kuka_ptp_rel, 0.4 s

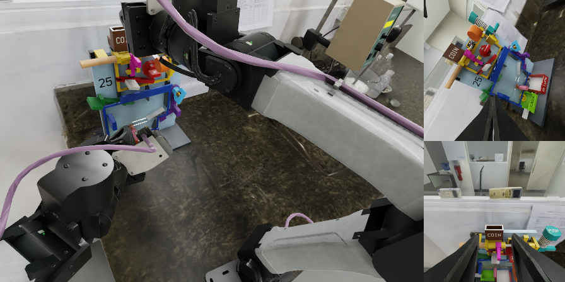R joints 25 70 71 -13 13 3, 385 -90 411, 96 21 -21, 22 -98 0, 42. L joints -55 74 29 38 -29 52, 286 -36 244, 89 -43 -11, -33 -47 -82, 0. Camera -34 6 597, 54 -41 -74, -41 -89 20

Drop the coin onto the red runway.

R: PTP_REL {A1 0.07, A2 0.06, A3 0.01, A4 -0.04, A5 0.07, A6 0.00}
R: GRIP(42.0)
